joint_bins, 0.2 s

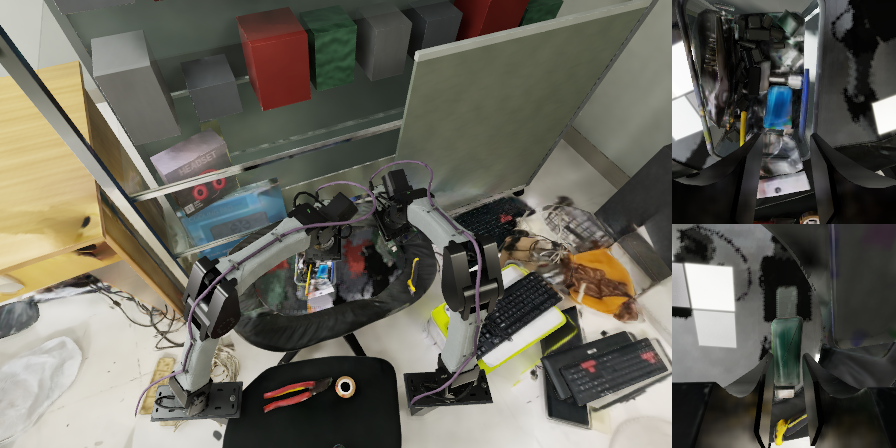R joints 14 111 86 -44 -3 -9, 405 -204 473, 34 15 -93, 41 -91 0, 23. L joints -48 120 111 -62 -15 -42, 320 -12 521, 39 -5 -92, -6 -100 3, 38. Camera -150 -11 1383, 56 -4 -83, -5 -100 1

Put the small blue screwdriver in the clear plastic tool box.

137 131 146 113 135 146 0 144 118 108 141 138 157 110
